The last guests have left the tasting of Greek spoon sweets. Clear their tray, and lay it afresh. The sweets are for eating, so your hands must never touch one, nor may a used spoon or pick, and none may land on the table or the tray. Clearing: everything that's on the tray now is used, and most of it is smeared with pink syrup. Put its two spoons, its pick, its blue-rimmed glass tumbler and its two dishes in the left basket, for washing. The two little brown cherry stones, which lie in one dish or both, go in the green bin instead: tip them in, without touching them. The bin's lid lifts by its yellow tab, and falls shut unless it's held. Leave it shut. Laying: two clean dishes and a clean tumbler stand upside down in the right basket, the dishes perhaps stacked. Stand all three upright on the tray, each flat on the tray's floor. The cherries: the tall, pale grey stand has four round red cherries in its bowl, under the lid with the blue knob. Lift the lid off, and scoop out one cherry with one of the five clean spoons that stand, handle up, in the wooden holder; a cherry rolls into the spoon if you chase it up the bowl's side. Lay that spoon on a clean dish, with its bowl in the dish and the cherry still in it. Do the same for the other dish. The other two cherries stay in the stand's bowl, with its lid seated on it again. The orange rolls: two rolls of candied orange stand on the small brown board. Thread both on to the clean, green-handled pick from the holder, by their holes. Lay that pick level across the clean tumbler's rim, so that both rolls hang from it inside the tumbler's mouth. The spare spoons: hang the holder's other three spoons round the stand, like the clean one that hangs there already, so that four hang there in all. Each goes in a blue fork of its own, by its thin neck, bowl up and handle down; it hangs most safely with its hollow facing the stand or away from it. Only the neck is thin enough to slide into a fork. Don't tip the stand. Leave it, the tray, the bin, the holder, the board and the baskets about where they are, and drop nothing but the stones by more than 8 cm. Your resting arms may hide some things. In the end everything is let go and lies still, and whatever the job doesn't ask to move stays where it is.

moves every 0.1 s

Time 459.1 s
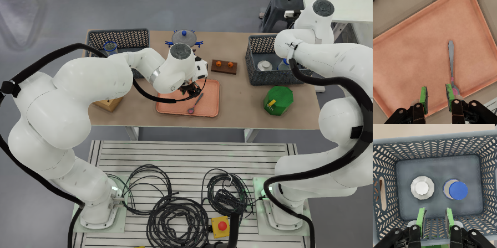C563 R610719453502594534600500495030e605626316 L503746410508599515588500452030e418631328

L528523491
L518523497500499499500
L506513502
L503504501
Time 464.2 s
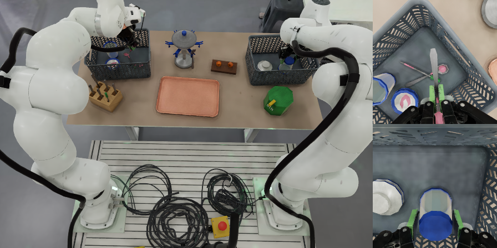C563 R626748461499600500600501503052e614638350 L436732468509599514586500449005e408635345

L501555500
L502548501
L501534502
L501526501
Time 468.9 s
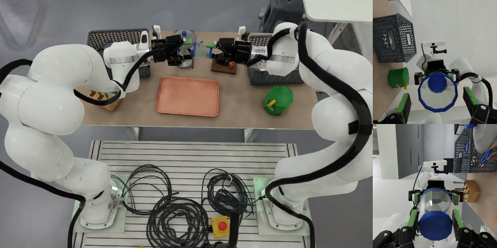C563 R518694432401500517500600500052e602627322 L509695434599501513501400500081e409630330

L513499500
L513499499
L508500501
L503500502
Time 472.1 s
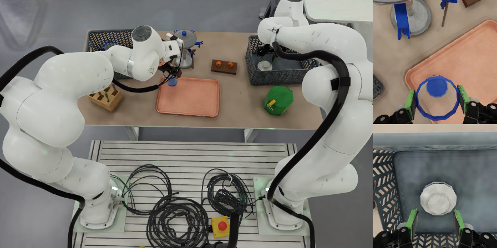C563 R600746462499600500600501501054e606638349 L482737434521595524584494446065e412629326

R505505500 L492528502503500508490
R502499501 L495519502502500504490
R503501499 L497506502
R503502499 L497495501
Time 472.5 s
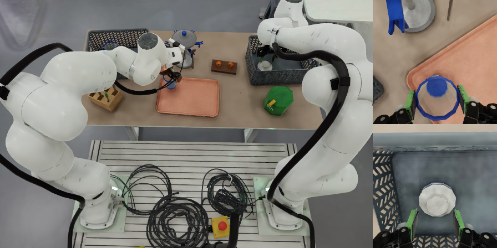C563 R600746462500600500600500501054e606638349 L482743434517595526584500446065e413630329

R503502499 L496498499
R502501499 L497501499
L497500500
L498500500
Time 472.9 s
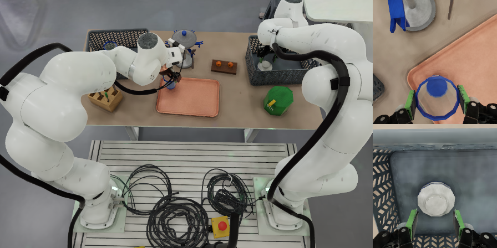C563 R600746462500600500600500501054e606638349 L481743434517595526584500446065e413630329

hold
hold
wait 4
R500507500 L499507500
R501515500 L499514500
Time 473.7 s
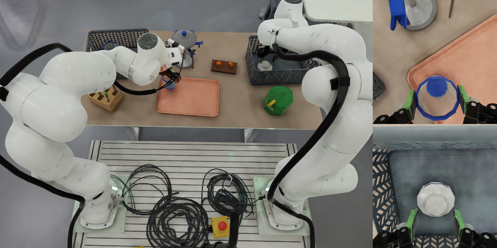C563 R601748461500600500600500502054e606638350 L480745434516595526584500446065e413630329

R501520500 L500515501
R501519501 L502512502
R500509501500500501460 L501505502500500500516
R499502501500500501460 L500503501500500500516
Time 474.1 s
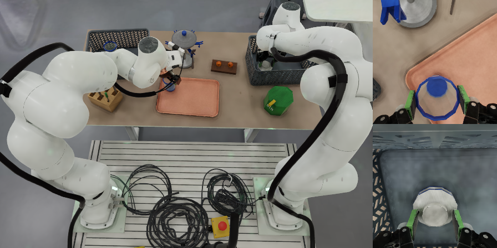C563 R601754461500600500600500502048e606639352 L481748434516595526584500446068e413631331

R499499501500500501460 L500503501500500499516
R500501500500500500460 L500502501500500499511
R500502499500500500460
R500502499500500500460
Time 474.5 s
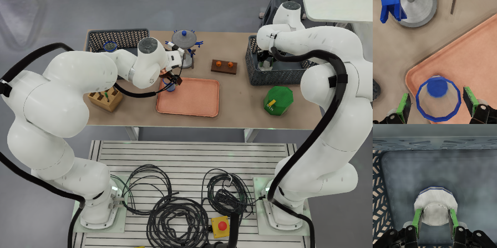C563 R601753462500600500600500502040e606639352 L481748434517595526584500446081e413631332

R500501499499500500460
R500501499
R500501499
R500501499
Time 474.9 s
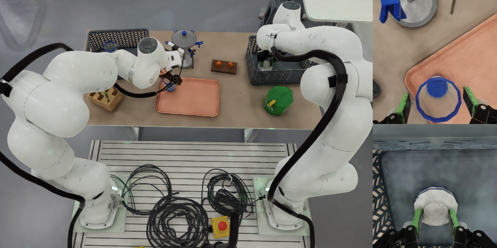C563 R601753462500600500600500502040e606639351 L481748434517595526584500446081e413631331

R500501499
R500501499
R500501499
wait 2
R499488499 L501487500499500499500
R499475499 L501473500499499498500
R493453499501500505490 L501467499497499494500
R488439498501501509490 L502471498496498490500
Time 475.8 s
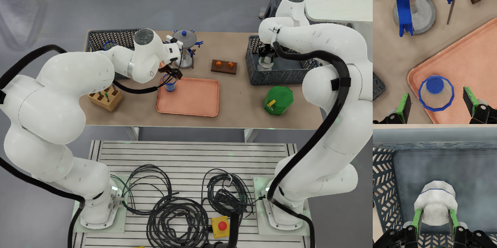C563 R599742461496600500600504501040e606637348 L482738435523594524585493448081e412629327

R479437493501501516490 L503477499495498488500
R473440491501502521490 L502476500495498488500
R467443490502502524490 L506470499492497480500
R467443489502502524490 L508469500489495473500
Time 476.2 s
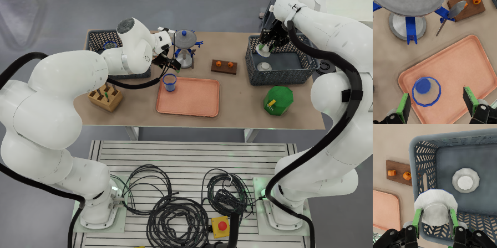C563 R588718457467594503594533498040e608632338 L484728435544588517583467455081e410628323

R459447487502502526490 L508470501489495469500
R455453485502502527490 L510470501489495470500
R449465482503502527490 L510470501490495469500
R444473481503502527490 L509470501489495470500
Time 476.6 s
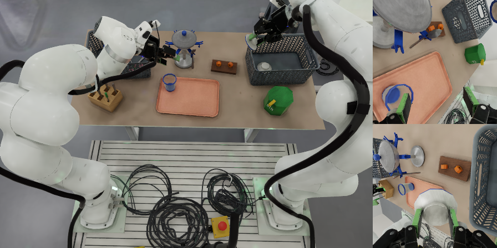C563 R571702452437578506578563497040e607629330 L487717436573567510566432468081e408628323

R440484479503503526490 L508471502489494470500
R440489480503503525490 L509471503489494470500
R439492479503503525490 L509470503490494469500
R439490480503503525490 L510471501490495470500
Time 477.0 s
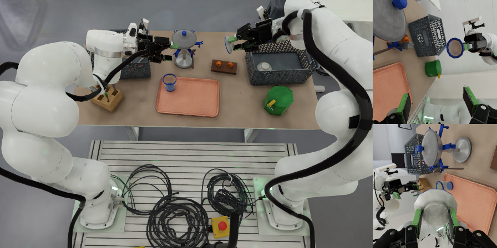C563 R546698444414549510549587496040e605627323 L491704437595531510532406487081e407629327

R441490481503503525490 L517474499491495474500
R440489480503503524490 L524478498492495477500
R444490481503503523490 L528487496495497487500
R449490483503503521490 L526495495498499494500
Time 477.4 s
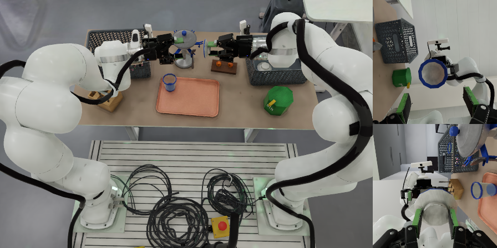C563 R521696435403517515517599497040e602627321 L500696437599501514501400500081e408630330

R463491489503502516490 L514497498
R474492493502501512490 L504499500
R489492498501500506490
R496494500
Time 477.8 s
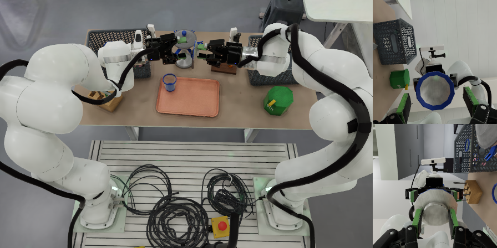C563 R510695432402500517500600499040e600627324 L503695437599500515500400500081e408630330

R500494502 L501500498
R499494501 L501500498
R499495500
R499495500
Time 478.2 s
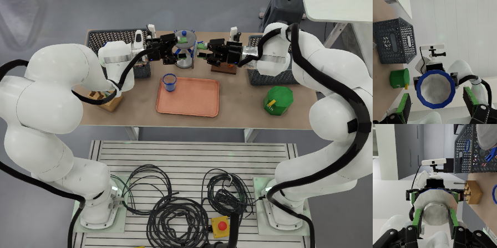C563 R510694432402500517500600499040e600627324 L503695436599500514500400500081e408630330

R499496500
R500498500
hold
hold
L507499499
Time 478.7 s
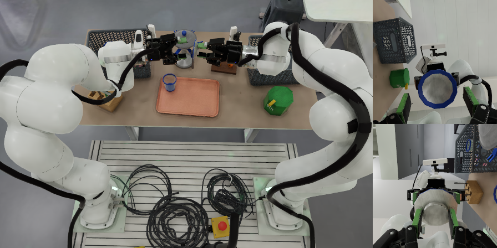C563 R510694432401500517500600499040e600627323 L503695436599500514500400500081e408630330

L514499498
L517499498
L516500500
L512500500
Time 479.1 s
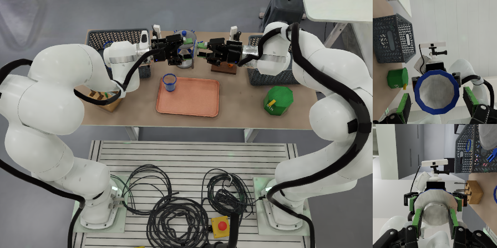C563 R510694432401500517500600499040e600627324 L509694435599500514500400500081e409630331

L512501500
L508501500
L503500501
L500500502500499500460
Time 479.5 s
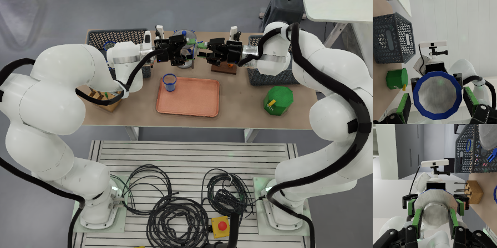C563 R510694432401500517500600499040e600627324 L512695434599500514500400500080e410630331

L500500501500500500460
L501500501500500500460
L501500501500500500460
L501500500500500500460
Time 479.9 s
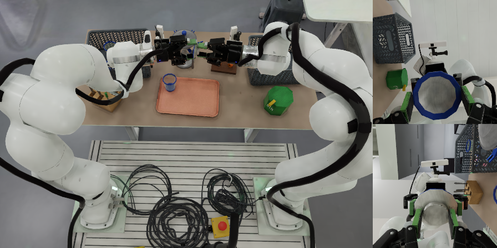C563 R510694432401500517500600499040e600627323 L512695434599500514500400500074e410630331

L500500500500500500460
R499499499500500500520
R499499499500500500520
R512500498500500500520 L490505500501503505490
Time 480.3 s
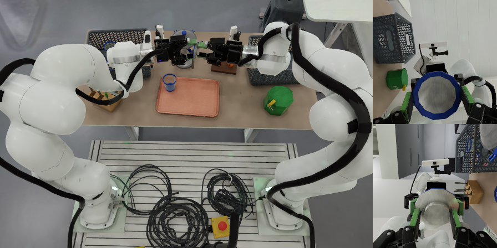C563 R510693432401500517500600500050e601627323 L512695434599501513501400500074e410630331

R526502497500500499514 L479509499502507509490
R547507503500500491505 L483516494503515517490
R556510508500499484500 L496521487505521523490
R559513518499499476500 L509526486505523527490
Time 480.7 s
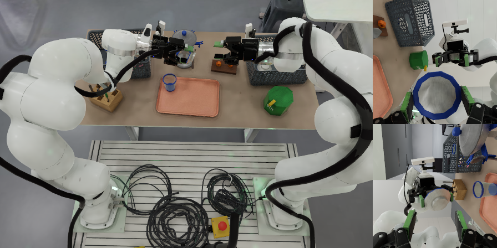C563 R529696434403515517516599500060e603626319 L507703430596527492526404490074e410631334

R557518521499498474500 L510527488505522526490
R557521525499498472500 L509528485505522526490
R557520524498498472500 L509527485506522527490
R559520525498499471500 L510529485510520527490
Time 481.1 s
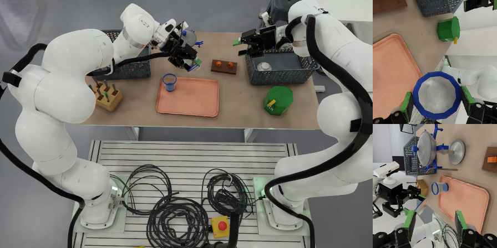C563 R553704443416553514553585499060e605627321 L511715424572562469554422468074e415634341

R558519524499499472500 L510532484512519527490
R557523524499498472500 L512538481518515525490
R557528523499498471500 L513539481523513523490
R551537522499499470494 L514541479529508517490
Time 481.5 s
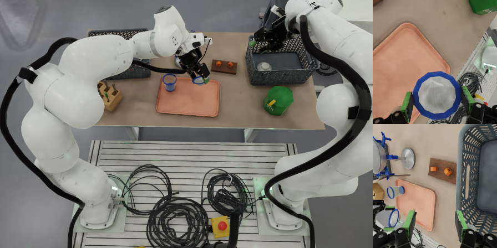C563 R575712451440579512580561500060e607628327 L517728417542587475564452440074e421635341

R547543520499499470494 L512543478531506514490
R540550517499499471500 L510545481530504511490
R538553517499499471500 L510546482527503510490
R532551514499499475500 L506539492518502506490
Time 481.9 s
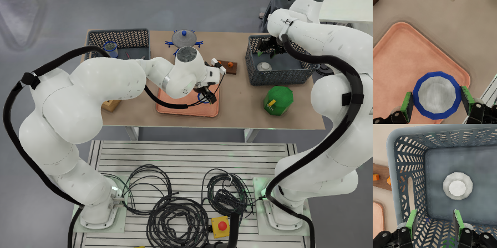C563 R594734458482598509598518501054e607632338 L523749407525596514563494422074e425634333

R527546513500499479500 L501533498510500503490
R518536510500499487500 L497515505503500501490
R511529507500500492500 L498503503
R504515503500500497500 L499497499
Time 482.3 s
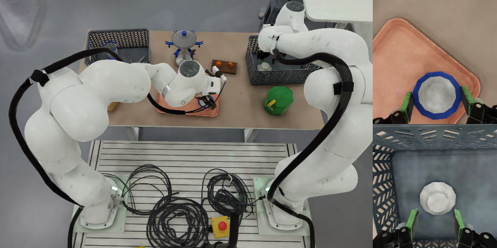C563 R600748461499600508600501501054e606635345 L523755408524595519563500422074e427635335

R502505502 L498498499
hold
hold
hold
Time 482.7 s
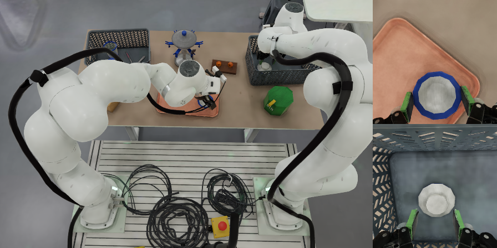C563 R600749461499600508600500501054e606636346 L523755408524595519563500422074e427635335

hold
hold
hold
hold
R501505501 L500507500
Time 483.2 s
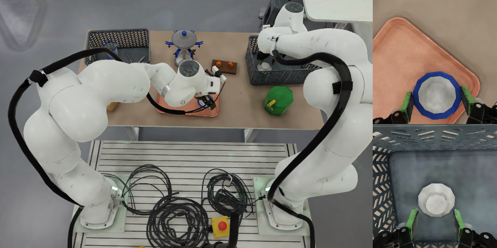C563 R600749461500600508600500501054e606636346 L523755408524595519563500422074e427635335

R501511501 L500514500
R501514502 L501516501
R501514502 L501512502
R501511502 L501504502501499500514
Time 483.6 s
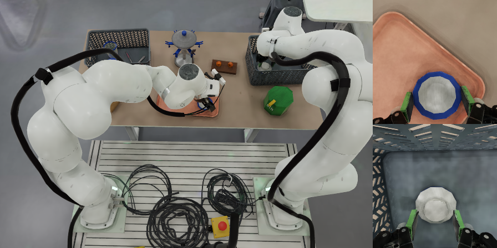C563 R601754461499600508600500501054e606637348 L523759408524595519563499422074e429636337

R501511501 L500503501501499500508
R500507501501499500460 L500502501501500500508
R500502501501499500460 L500502501
R500499500500500500460
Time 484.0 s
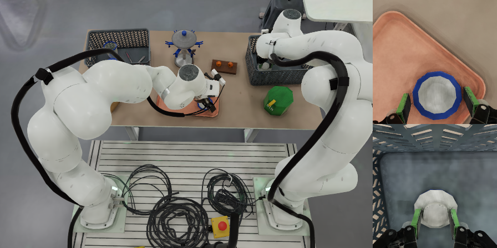C563 R601756462499600509600501502041e606638349 L523760408524595519563500422082e429636337

R500501499499500500460
R500502499499500500460
R500502499500500500460
R500502499500500500460
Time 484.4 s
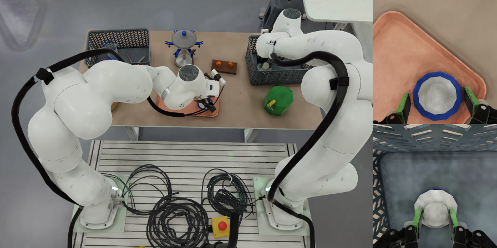C563 R601756462499600509600501502040e606637349 L523760408524595520563500422082e428636336

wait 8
R500488499 L499485501499499500500
R500475499 L498470502498499499500
R500451500500500504490 L490450507494494494500
R499437501500501508490 L482443512489490489500
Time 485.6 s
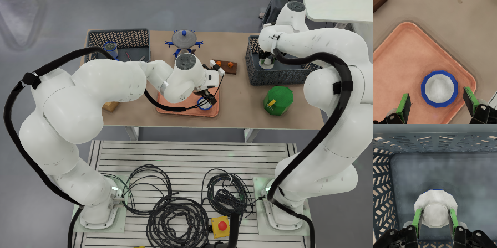C563 R601744462496600509600504501040e606635345 L521746411528594517568492427082e423633332

R493434498501501517490 L473445520484486483500
R486438496501501523490 L471449523481483480500
R467451489502501528490 L474454522482484476500
R452461484501501528490 L476457521484485473500
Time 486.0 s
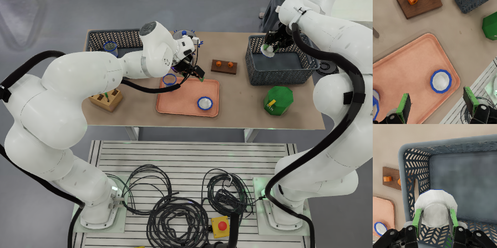C563 R592721459464593511593536499040e608631335 L509725421553585504576455453082e414629326

R439474480502501527490 L481461517486487470500
R439478480502502525490 L481465516488488469500
R441478480502502525490 L484468514489489468500
R441478480502502525490 L484469514491489468500
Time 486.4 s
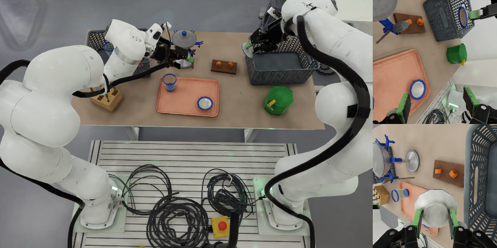C563 R567713451433573513574567497040e606628328 L502711429584555504554419478082e409628324

R441478480503502525490 L485469513492490467500
R441478480503502524490 L485469514492489467500
R440478479503502525490 L492471513492489468500
R441477480502502525490 L500473513493489470500
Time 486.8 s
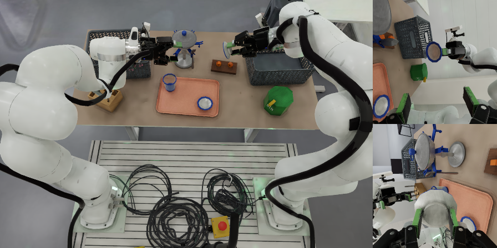C563 R542705443412545517545589497040e604627322 L497698435598513514514401497082e406629326

R443478480502502525490 L516482506496493481500
R442477480503502525490 L524491501498496490500
R445478482503502523490 L518495499499499497500
R450480483502502521490 L506497502
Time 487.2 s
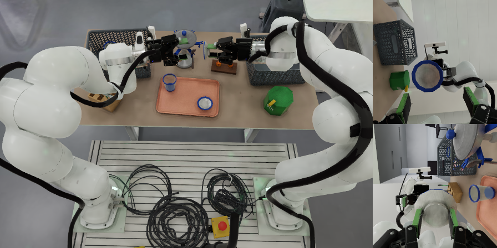C563 R521698435403516520516599498040e602627320 L504695435598501518500400501082e408629328

R464483489502502516490 L496499502
R475488493502502511490
R490493498501501505490
R496494500
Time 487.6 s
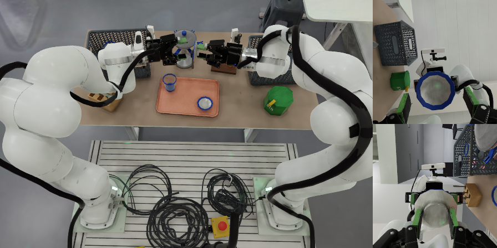C563 R510695432402500522500600499040e600627321 L503695436598501518500400501082e408629328

R500496501
R499496501
R499496501
R499497500
hold
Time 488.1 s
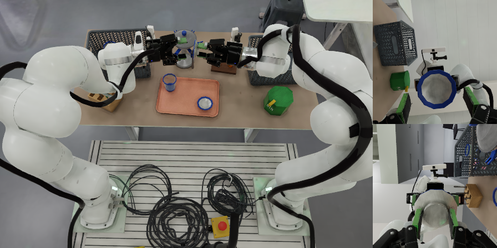C563 R510694432402500522500600500040e600627321 L503695436598500518500400501082e408629328

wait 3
L507500499
L514500498
L518501498
L516501501
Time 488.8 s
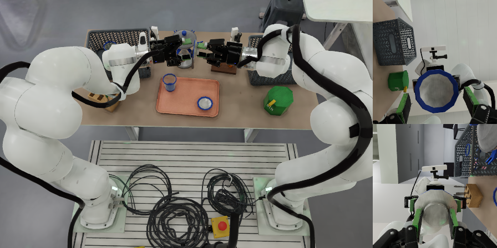C563 R510694432402500522500600500040e600627321 L508695434598500518500400500082e409629328

L513501501
L512501501
L508501500
L503501502
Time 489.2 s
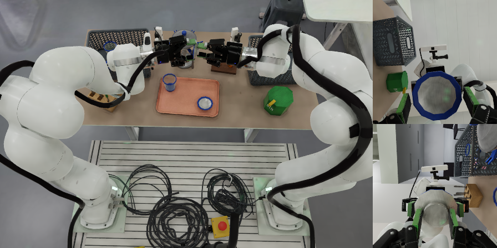C563 R510694432402500522500600500040e600627321 L512695434598500518500400500082e410630329

L500501502500499500460
L501501502500500500460
L501501501500500500460
L501501501500500500460
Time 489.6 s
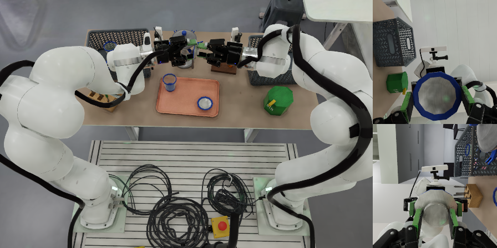C563 R510694432402500522500600500040e600627321 L512695434598500519500400500074e410630329

L501500500500500500460
L501500500500500500460
R500500500500500500520
R500500500500500500520
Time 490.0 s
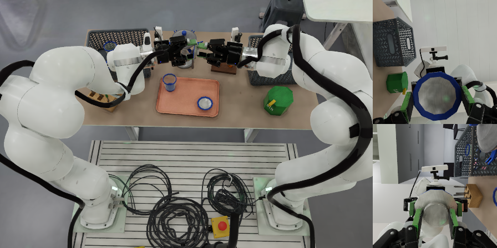C563 R510694432402500522500600500043e600627321 L512695434598500519500400500074e410630329

R511500497500500500520 L489504500500503504490
R523500496500500500514 L476508500501505508490
R542500492500501500505 L473516496501512518490
R551501490 L483522488500518525490
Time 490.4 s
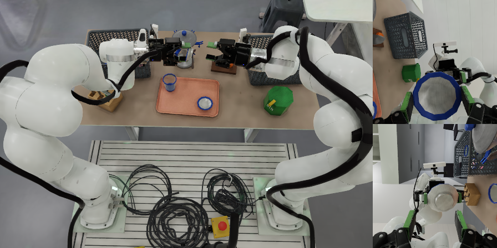C563 R518693431403499522499600500060e601626318 L505699434599512511512401498074e409629329

R557501488500502500500 L493525487500520529490
R559501488500503500500 L494526490500519528490
R559501488500504500500 L495529487501519528490
R558501487500503500500 L495528487501519529490
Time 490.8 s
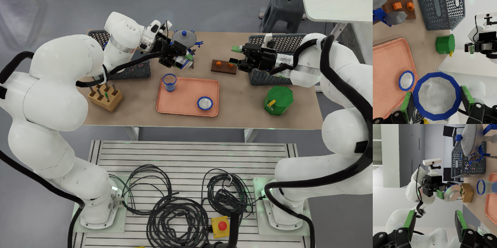C563 R545693426404499528499600500060e605625308 L503712427581555482553417485074e411631334

R553500489499503500500 L494530487504517530490
R549501490499503500500 L493533486508515530490
R534501492 L493538485515510528490
R524501494 L493540484520507526490
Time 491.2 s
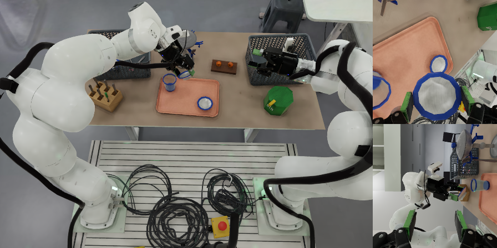C563 R562693422405499532499600500060e607625304 L501727422547586480576449461074e415632334

R511501498 L491542482525503523490
R505501500 L491541481528501520490
L491543484528500516490
L491545486525500514490
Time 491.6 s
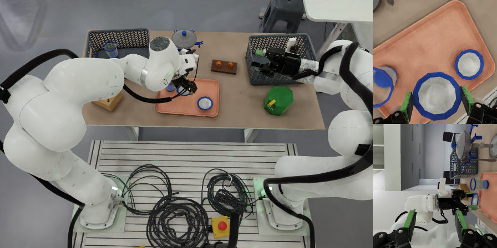C563 R564693422405499531499600500060e607625304 L499742415525596510583484447074e415629325

L493539495516499509490
L496531499509499504490
L497514503503499501490
L497503502
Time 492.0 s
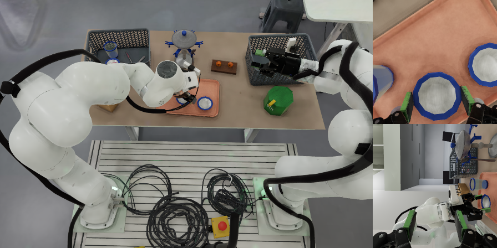C563 R564694422405500531499600500060e607625304 L497755413517595526584500446074e418631328

L497497501
L497498500
L498500500
hold
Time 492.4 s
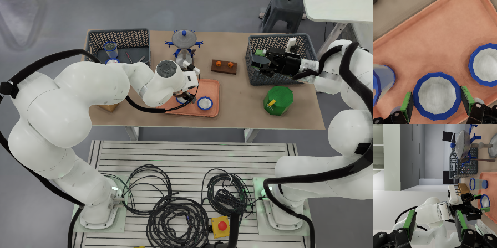C563 R564694422405499531499600500060e607625304 L497755413517595526584500446074e418631328

hold
L499506499
L499513499
L500516500
L501513502
